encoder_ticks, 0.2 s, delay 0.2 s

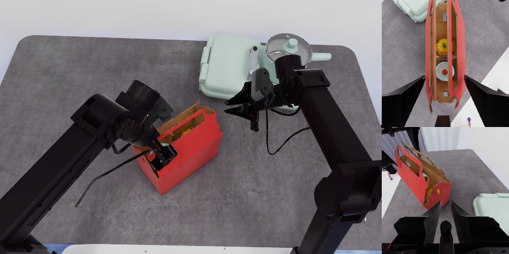R joints 5 111 101 -61 -52 -67, 416 -134 197, 12 81 -58, 99 -15 0, 24. L joints -35 98 102 -72 7 16, 302 59 215, 23 -32 -92, -81 -59 0, 87. Camera 0 2 850, 48 -4 -88, -2 -100 3
2108,3308,3200,1359,1456,1281,24,1649,3160,3211,1232,2132,2235,87

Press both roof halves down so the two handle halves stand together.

2108,3308,3200,1359,1456,1281,25,1638,3190,3223,1209,2116,2228,88
